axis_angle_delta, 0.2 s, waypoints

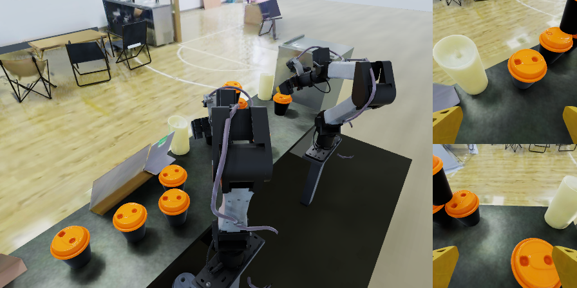R 256 -405 173, 88 7 -48, 7 -100 -2, 93. L 293 40 170, 72 -45 -52, -52 -86 3, 94. Camera -196 606 663, 51 -61 -61, -77 -64 0

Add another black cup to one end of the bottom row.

right position: -1.6 -2.9 -3.0; rotation: -0.40 -0.82 0.40 2.8; gripper: 9.4
left position: 1.3 -3.5 -3.8; rotation: 0.04 -0.36 -0.93 7.8
